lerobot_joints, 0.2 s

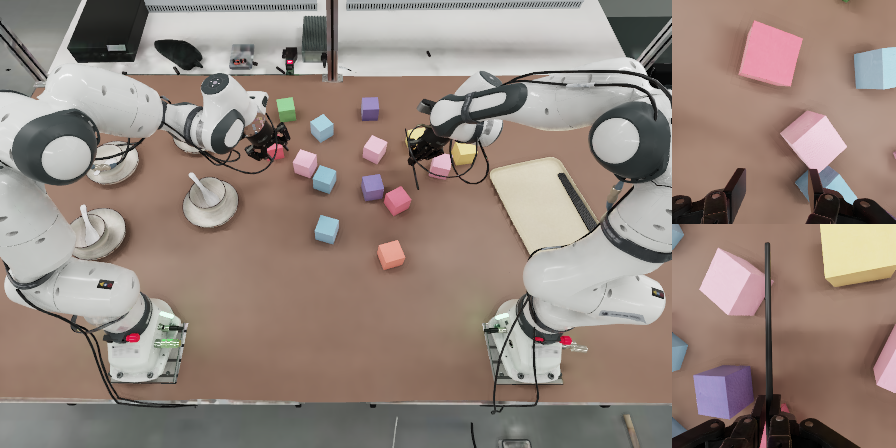R joints -17 18 40 -131 22 151 -3, 492 -252 120, -3 40 -92, 8 -91 -40, 6. L joints -8 15 -26 -130 -5 161 -57, 503 173 145, 15 -28 -95, 47 -82 32, 52. Camera -242 -7 1119, 45 0 -89, 0 -100 0
{"right_j1.pos": -16.9, "right_j2.pos": 17.6, "right_j3.pos": 39.7, "right_j4.pos": -131.1, "right_j5.pos": 22.4, "right_j6.pos": 150.6, "right_j7.pos": -2.7, "right_grip.pos": 6, "left_j1.pos": -7.8, "left_j2.pos": 15.5, "left_j3.pos": -26.3, "left_j4.pos": -129.5, "left_j5.pos": -5.2, "left_j6.pos": 160.8, "left_j7.pos": -56.9, "left_grip.pos": 61}

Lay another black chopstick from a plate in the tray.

{"right_j1.pos": -20.2, "right_j2.pos": 13.0, "right_j3.pos": 40.1, "right_j4.pos": -134.4, "right_j5.pos": 23.7, "right_j6.pos": 147.9, "right_j7.pos": -7.0, "right_grip.pos": 1, "left_j1.pos": -7.8, "left_j2.pos": 12.6, "left_j3.pos": -23.4, "left_j4.pos": -132.2, "left_j5.pos": -4.5, "left_j6.pos": 160.6, "left_j7.pos": -61.8, "left_grip.pos": 61}
